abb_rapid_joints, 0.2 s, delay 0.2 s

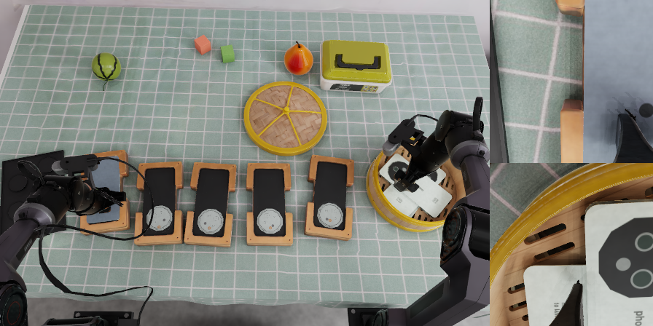R joints -16 109 -75 1 63 -58, 346 -403 52, 1 0 -100, 71 -71 1, 90. L joints 3 86 -40 6 33 -12, 278 319 41, 23 4 -97, 13 -99 -1, 21. Camera 9 -4 872, 40 -1 -91, -1 -100 1
T_ROB_R: MoveAbsJ [-15.9,109.2,-74.7,0.7,63.0,-57.7], vmax, fine, tool0;
T_ROB_R: g_MoveTo 89.6;
T_ROB_L: MoveAbsJ [3.3,85.7,-39.8,6.2,32.9,-11.6], vmax, fine, tool0;
T_ROB_L: g_MoveTo 20.8;

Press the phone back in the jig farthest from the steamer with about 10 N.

T_ROB_R: MoveAbsJ [-16.0,110.0,-72.5,1.0,59.7,-57.9], vmax, fine, tool0;
T_ROB_R: g_MoveTo 89.9;
T_ROB_L: MoveAbsJ [3.1,87.2,-39.2,6.5,31.6,-12.0], vmax, fine, tool0;
T_ROB_L: g_MoveTo 20.3;
